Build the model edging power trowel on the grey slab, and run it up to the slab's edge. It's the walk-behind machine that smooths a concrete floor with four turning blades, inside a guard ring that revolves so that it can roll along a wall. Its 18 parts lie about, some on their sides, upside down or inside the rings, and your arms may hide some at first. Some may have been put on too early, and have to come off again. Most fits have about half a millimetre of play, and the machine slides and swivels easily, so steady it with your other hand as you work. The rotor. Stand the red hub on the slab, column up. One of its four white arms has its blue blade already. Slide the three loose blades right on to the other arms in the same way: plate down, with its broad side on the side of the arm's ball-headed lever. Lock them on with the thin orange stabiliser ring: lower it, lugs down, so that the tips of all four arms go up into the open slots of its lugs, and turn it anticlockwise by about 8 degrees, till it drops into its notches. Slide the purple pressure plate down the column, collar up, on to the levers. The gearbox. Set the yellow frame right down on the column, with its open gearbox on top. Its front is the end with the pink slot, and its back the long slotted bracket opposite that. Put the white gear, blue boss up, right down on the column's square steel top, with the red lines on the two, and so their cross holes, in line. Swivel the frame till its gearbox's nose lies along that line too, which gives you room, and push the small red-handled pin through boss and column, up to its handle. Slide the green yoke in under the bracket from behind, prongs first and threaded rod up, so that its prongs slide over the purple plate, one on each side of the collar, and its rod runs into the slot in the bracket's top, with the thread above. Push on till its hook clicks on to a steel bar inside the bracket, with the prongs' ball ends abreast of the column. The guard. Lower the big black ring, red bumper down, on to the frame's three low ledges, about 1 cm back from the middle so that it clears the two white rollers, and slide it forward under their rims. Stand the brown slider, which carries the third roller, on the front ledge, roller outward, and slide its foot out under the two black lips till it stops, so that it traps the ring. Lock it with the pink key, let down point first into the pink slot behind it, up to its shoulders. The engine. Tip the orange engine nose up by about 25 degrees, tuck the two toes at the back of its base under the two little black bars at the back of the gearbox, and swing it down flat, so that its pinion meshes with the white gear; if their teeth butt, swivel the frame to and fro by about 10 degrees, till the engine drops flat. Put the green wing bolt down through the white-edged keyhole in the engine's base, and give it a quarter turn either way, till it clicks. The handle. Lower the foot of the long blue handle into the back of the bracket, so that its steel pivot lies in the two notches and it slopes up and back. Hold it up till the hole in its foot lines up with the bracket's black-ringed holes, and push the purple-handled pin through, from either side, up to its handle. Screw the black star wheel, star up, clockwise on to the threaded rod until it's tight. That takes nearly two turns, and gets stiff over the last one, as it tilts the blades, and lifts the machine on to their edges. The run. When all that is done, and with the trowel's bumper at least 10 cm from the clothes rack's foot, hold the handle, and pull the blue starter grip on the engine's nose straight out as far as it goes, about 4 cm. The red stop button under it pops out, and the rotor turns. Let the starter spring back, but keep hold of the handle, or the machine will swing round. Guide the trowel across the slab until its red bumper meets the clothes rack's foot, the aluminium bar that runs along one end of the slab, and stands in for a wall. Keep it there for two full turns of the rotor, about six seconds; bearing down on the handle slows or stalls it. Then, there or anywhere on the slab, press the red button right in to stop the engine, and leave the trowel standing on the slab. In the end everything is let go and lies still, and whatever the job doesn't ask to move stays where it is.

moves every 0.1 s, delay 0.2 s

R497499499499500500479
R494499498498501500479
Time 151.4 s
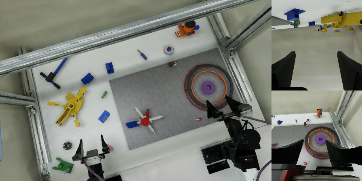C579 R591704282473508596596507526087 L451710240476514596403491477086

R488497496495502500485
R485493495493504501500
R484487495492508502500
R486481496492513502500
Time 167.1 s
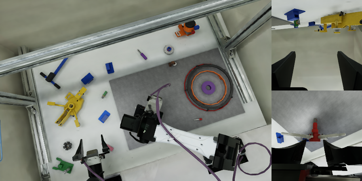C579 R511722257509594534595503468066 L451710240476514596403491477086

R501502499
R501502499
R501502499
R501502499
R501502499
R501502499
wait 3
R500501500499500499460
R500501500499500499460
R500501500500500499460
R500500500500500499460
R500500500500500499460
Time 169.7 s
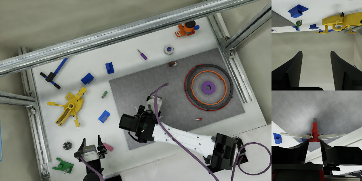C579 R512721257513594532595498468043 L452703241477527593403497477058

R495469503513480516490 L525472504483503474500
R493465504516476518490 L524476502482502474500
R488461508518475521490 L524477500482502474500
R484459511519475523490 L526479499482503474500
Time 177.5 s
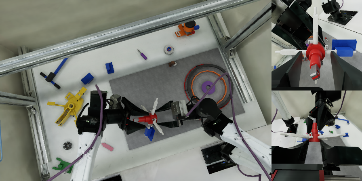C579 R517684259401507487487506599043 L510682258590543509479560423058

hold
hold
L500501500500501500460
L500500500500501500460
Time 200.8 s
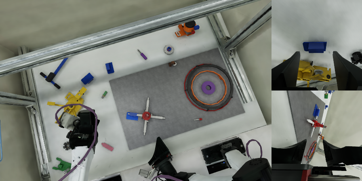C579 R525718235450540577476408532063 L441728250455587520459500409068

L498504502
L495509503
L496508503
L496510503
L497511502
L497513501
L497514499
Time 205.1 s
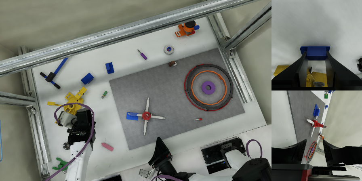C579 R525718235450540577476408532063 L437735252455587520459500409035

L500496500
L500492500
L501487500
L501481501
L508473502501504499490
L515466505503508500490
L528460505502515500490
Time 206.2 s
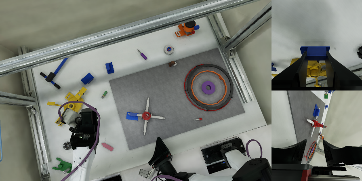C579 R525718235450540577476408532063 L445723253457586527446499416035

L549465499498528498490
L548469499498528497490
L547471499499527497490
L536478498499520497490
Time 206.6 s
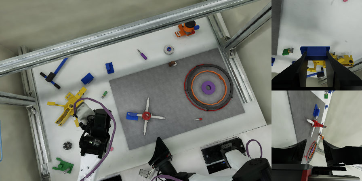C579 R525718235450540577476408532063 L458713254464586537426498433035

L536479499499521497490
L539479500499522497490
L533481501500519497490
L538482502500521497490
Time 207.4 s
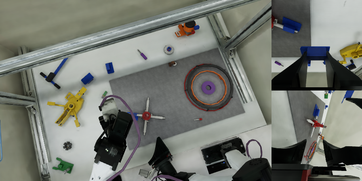C579 R525718235450540577476408532063 L479702254482586548405497469035

L552494503497530498490
L553496503498530498490
L555497503499530497490
L555499504499530496490
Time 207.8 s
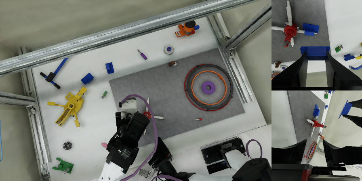C579 R525718235450540577476408532063 L493700255495587550400496496035

L557499506500531496490
L558501507501531495490
L559503507501531495490
L559506506501531494490
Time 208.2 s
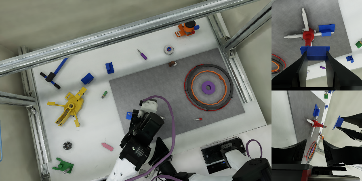C579 R525718235450540577476408532063 L507701255507588547403495523035

L560506507501531494490
L547503507501524494490
L547504506501524494490
L548506505501525493490
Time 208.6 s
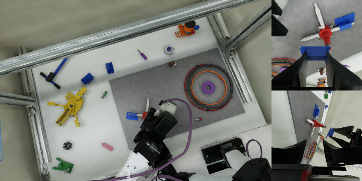C579 R525718235450540577476408532063 L520706255518589542413495548035

L543503505502521493490
L547508504501522493490
L549510503501524493490
L545506505501521493490
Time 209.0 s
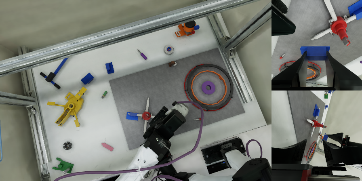C579 R525718235450540577476408532063 L529710256526589537423495564035

L548510504501523493490
L549512503500524493490
L545509503500521493490
L546514501500522493490
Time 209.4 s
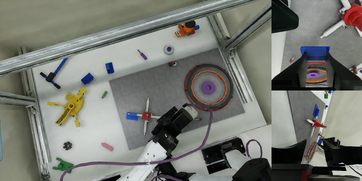C579 R525718235450540577476408532063 L538715257532589532436496577035

L544515500500522493490
L544514501500522493490
L536508501500517492490
L531507500500514492490
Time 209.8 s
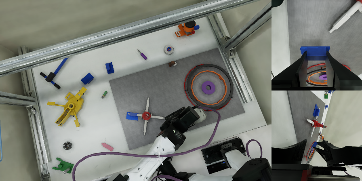C579 R525718235450540577476408532063 L547721257537590525451496587035

L527505499500512492490
L528506500499511493490
L527507499499511493490
L526506499499510493490
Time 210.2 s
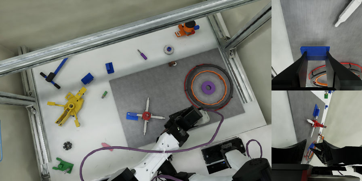C579 R525718235450540577476408532063 L552726258540589521460496592035

L523503497499509493490
L521499498499507493490
L520500498499506493490
L519501499499506493490
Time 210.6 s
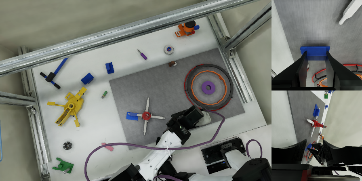C579 R525718235450540577476408532063 L555729258541589519465496594035

L519503499498506493490
L518503498498505493490
L517501498498505493490
L517497498498504493490
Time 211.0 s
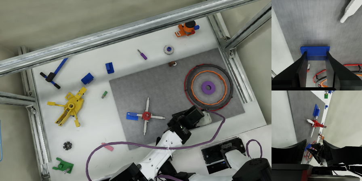C579 R525718235450540577476408532063 L556731258541589518467496594035

L516496498498504493490
L515496497498504494490
L515496497498504494490
L514496498499503494490
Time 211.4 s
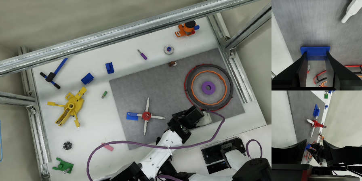C579 R525718235450540577476408532063 L557731258542589518468496595035

L510497498499503496490
L506498498499502497490
L503499499
hold
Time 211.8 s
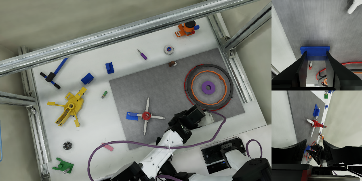C579 R525718235450540577476408532063 L560731258546587516470499595035

hold
L498501501
L498501501
L498501501
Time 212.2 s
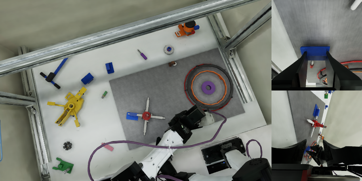C579 R525718235450540577476408532063 L561730257548587515471500596035

L498501501
L498501501
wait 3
L499502500
L499504500
L499507500
L499510501
L498511500
L497511499
L496509498
L496508497
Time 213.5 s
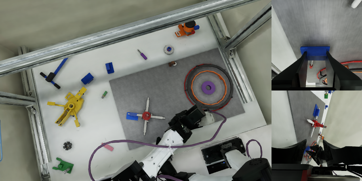C579 R525718235450540577476408532063 L561731258548586515471499596035

L496507497
L496507497
L495507497
L496506498
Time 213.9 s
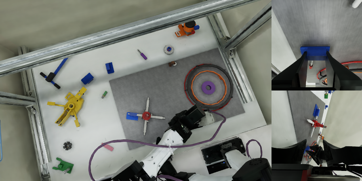C579 R525718235450540577476408532063 L561732258549586515471499596035

L497504499
hold
hold
L499501500
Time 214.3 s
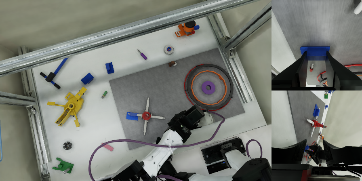C579 R525718235450540577476408532063 L561733257548587515471500596035

L498500501
L497499501
L497498501
L497499500500500500528
L498499500500500500527
L498499500500500500527
L499496501
L499496501
L499496501
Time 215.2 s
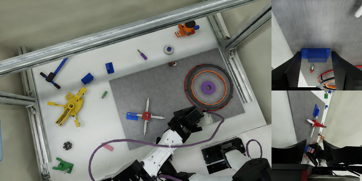C579 R525718235450540577476408532063 L560734257547587514471500596062

L500496501
L499495501
L499494501
L496489500
L493485499
L490476497
L487468496
L489464497
L490466499501499498500
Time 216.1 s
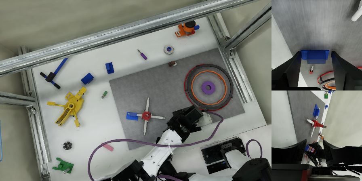C579 R525718235450540577476408532063 L559733257546587514471500596062

L488476508501495499487
L484484517501491499487
L479487529501486499490
L474487538502482498500
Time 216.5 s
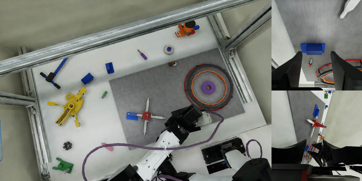C579 R525718235450540577476408532063 L556727258547587516470499595055

L476487537503481498500
L477487538504481498500
L479486539505480497500
L480487538505481497500
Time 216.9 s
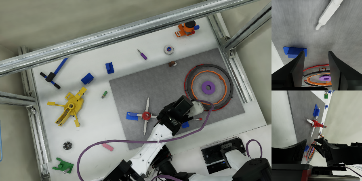C579 R525718235450540577476408532063 L547727267543587522456499590049

L477487542505480497500
L475487543506479497500
L476487542506480497500
L474490541506479497500
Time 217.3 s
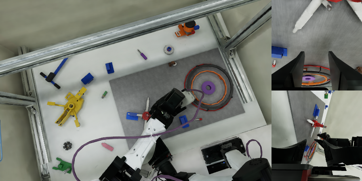C579 R525718235450540577476408532063 L539726277539587531441497581049

L473491540505479497500
L474492539505480497500
L471493539505479497500
L469495539505479497500
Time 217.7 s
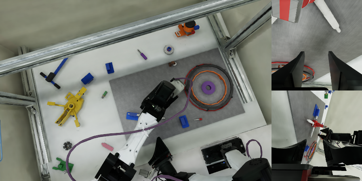C579 R525718235450540577476408532063 L530725287533585541428495569049

L469497537505480497500
L467497537505480497500
L466496537506479497500
L468495535506480497500
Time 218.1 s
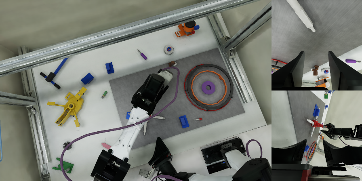C579 R525718235450540577476408532063 L519724296527583548417495555049

L466494535506479497500
L464494534506479497500
L464495533506479497500
L461495532507479498500
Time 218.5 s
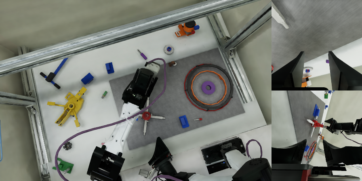C579 R525718235450540577476408532063 L508724304519581555408495539049

L460495531507479498500
L461494530507480498500
L459494529507479498500
L457493529507479497500
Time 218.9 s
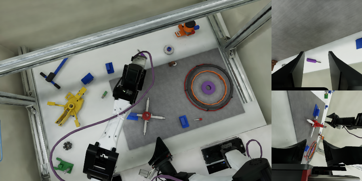C579 R525718235450540577476408532063 L496724310510579560402495522049

L457493527507479498500
L456493526508479498500
L455493525508479498500
L458494523508480498500
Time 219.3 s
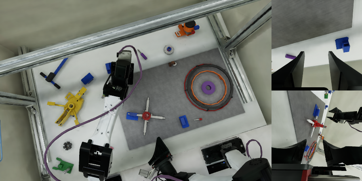C579 R525718235450540577476408532063 L483723316500577564400496504049

L470495519507485498500
L475495517506487499500
L479495516506488499500
L479496516506489499500
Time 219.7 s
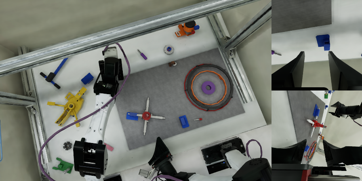C579 R525718235450540577476408532063 L471723320490575566401498488049

L481496515506490499500
L485500513505492500500
L490503512505493500500
L494506511504495500500
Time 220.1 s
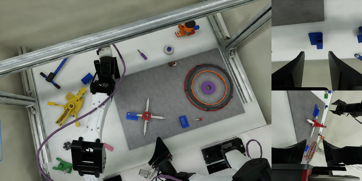C579 R525718235450540577476408532063 L466723321486574566402499481049

L496509509503495500500
L496512507502496500500
L496514506502496500500
L496514504501496500500
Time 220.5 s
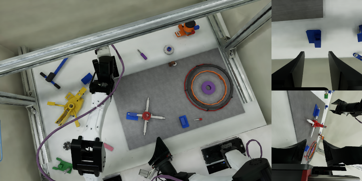C579 R525718235450540577476408532063 L465723323485572568402500479049

L496513503501496500500
L496510503501496500500
L496507503501496500500
L496506504501496500500
